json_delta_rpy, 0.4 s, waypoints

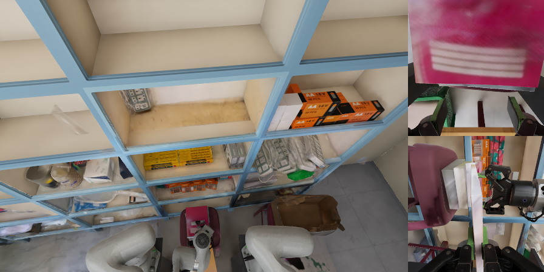R -113 -15 -282, 99 2 -11, 11 2 99, 12. L 79 8 -316, 12 4 -99, 15 -99 -3, 88. Camera -108 5 1156, 55 -3 -83, -4 -100 1

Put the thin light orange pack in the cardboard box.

{"right": {"position": {"x": 0.7, "y": -0.4, "z": 1.6}, "grip": 0.00}, "left": {"position": {"x": 19.7, "y": -6.9, "z": -8.4}, "rotation": {"roll": -1.1, "pitch": -0.8, "yaw": 0.7}}}
